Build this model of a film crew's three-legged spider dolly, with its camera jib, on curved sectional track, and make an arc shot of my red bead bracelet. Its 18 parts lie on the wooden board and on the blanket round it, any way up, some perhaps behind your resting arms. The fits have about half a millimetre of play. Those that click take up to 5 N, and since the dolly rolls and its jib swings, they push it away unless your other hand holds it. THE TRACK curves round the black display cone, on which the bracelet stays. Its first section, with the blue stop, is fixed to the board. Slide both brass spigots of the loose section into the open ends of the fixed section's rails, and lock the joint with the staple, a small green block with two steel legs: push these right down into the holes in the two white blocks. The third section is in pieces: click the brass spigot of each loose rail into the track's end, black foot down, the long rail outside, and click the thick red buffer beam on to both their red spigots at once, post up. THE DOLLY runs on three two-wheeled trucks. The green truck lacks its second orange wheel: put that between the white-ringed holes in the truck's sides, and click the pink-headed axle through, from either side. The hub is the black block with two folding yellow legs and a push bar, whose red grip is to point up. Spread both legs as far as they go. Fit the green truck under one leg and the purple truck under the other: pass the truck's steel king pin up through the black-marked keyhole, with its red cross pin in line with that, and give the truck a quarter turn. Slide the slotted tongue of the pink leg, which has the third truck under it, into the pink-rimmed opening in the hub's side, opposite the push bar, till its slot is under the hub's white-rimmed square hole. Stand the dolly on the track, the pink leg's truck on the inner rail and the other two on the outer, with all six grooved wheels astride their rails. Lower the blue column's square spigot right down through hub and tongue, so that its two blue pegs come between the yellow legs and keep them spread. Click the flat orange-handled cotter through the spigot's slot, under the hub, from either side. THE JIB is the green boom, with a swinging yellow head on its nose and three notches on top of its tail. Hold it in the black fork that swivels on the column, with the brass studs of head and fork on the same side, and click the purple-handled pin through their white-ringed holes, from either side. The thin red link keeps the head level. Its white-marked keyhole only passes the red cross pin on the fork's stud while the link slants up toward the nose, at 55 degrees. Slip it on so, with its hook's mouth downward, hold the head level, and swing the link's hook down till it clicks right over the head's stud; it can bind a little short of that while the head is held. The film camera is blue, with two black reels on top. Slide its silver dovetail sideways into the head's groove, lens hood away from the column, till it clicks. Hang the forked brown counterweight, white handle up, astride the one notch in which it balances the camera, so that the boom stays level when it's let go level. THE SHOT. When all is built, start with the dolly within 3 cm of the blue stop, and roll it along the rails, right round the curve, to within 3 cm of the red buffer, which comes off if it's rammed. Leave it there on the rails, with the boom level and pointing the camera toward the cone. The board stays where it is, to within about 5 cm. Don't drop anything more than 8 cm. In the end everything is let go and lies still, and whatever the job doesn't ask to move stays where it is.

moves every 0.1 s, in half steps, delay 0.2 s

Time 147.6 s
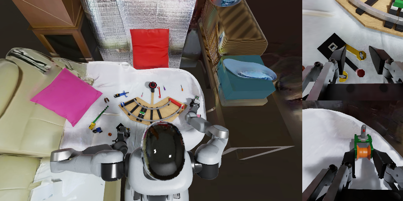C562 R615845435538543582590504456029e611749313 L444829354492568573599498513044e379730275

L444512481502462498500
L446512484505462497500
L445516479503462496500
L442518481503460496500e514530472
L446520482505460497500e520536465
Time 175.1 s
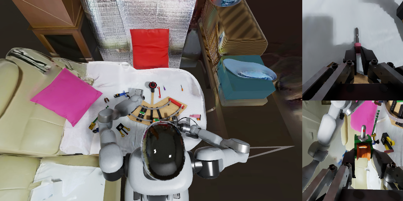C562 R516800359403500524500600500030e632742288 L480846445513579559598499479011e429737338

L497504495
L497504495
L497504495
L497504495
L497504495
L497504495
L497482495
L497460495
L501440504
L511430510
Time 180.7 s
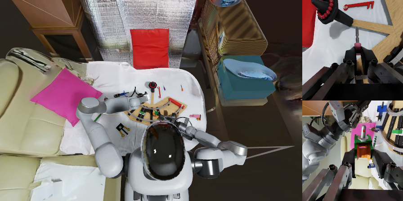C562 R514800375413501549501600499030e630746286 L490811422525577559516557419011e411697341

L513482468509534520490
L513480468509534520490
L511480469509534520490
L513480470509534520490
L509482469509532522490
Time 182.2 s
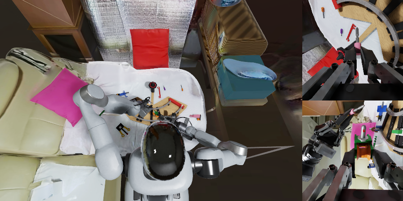C562 R514800375413501549501600499030e630746286 L499796403536574557428560467011e424666343

L507486471513532520490
L510484473513532520490e513474494
L508484473513532520490e505478493
L508482473513530518490
L508484473515530519490
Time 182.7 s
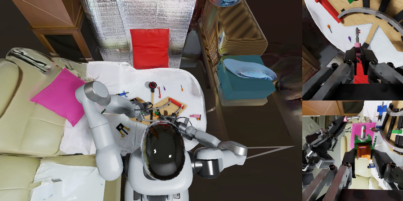C562 R514800375413501549501600499030e630746286 L502791396540573555413549498011e431658343

L506488473515530521490e511480494
L506490473515530521490e499488494
L510488473518530517490
L510490473518530517490
L507494471517530519490e507490495
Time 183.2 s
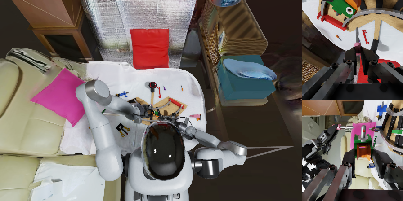C562 R514800375413501549501600499030e630746286 L505787390543572554410532530011e434652341

L500496484510516512490e472506496
L502496486507512509490
L509496483510520512490
L507494483510520512490e486500496
L497498491505510507490e456516495
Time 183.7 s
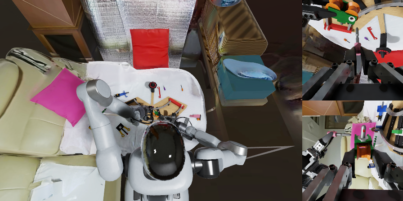C562 R514800375413501549501600499030e630746286 L508785385546571554415516551011e435650340

L501498494504506503490
L506498489507510505490
L504498486507512507490e480510499
L502498488507512509490e466514495
L503496492507510507490
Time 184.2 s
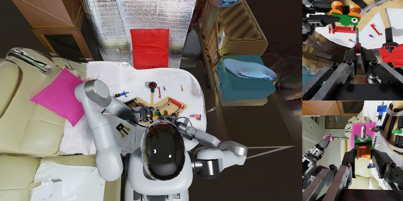C562 R514800375413501549501600499030e630746286 L508784382547571553421507560011e433651340

L505498493504508503490
L498502498e492504499
L496502501e490506498
hold
hold
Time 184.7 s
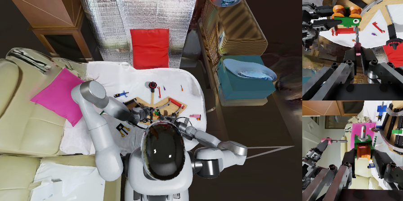C562 R514800375413501549501600499030e630746286 L509783381547571553423504564012e430652339

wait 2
L500506498502502502490
L503510494503506505490
L503512492503508505490e489518506
L501512494503506505490e481522505
L501508496504504503490
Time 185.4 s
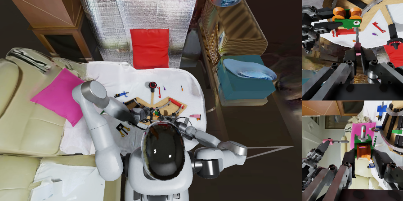C562 R514800375413501549501600499030e630746286 L509785380548571552426500567012e430653340

L503504496
hold
hold
hold
hold
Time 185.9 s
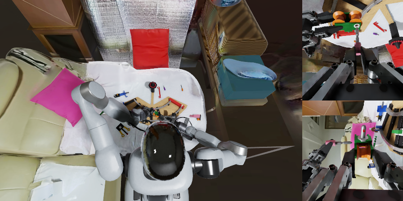C562 R514800375413501549501600499030e630746286 L509786379548571552427499569012e428655340

L500502502496500499490
L501500504494500497490
L501500508
L501502506
L502504502e488512500
Le486510500
hold
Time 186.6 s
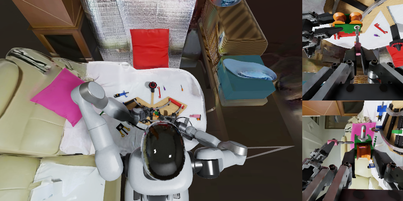C562 R514800375413501549501600499030e630746286 L509787380549571551427501569012e427656340

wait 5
L500502502
L500506502
L500508500
L500510500
L500512500
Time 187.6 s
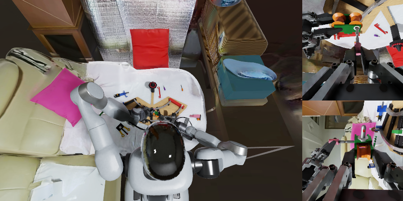C562 R514800375413501549501600499030e630746286 L510788380549571551427501569012e425658341

L500510500e491516503
L500510500e490516502
L500512500
L500508500
L500508500
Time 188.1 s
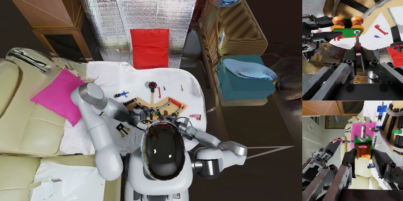C562 R514800375413501549501600499030e630746286 L510790380549571551427501569012e425661342

L500512500
L500510500
L500510500
L498512500
L498510500e491514503
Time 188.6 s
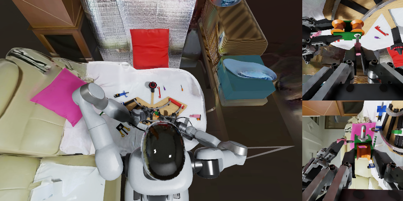C562 R514800375413501549501600499030e630746286 L510792380549571551427501569012e425663343

L498512500e490516502
L500512500
L498510500
L498510500
L500512500
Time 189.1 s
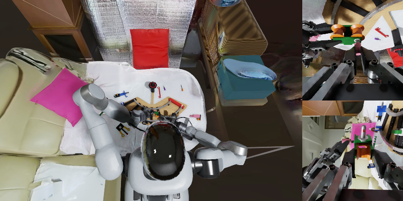C562 R514800375413501549501600499030e630746286 L510795380549571551427501569012e424666343

L498510500
L498510500
L498512500
L498512500
R498496500 L498508500
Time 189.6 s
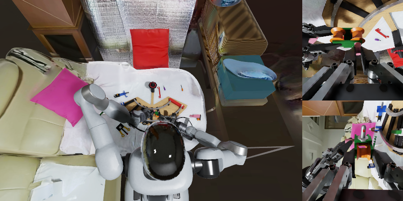C562 R515801375413502549501600499030e630746286 L510797380549571551427501569012e424668344

R498494500 L496506499e494506499
R498494500 L500500500
R498494500
R498494500
R496496499
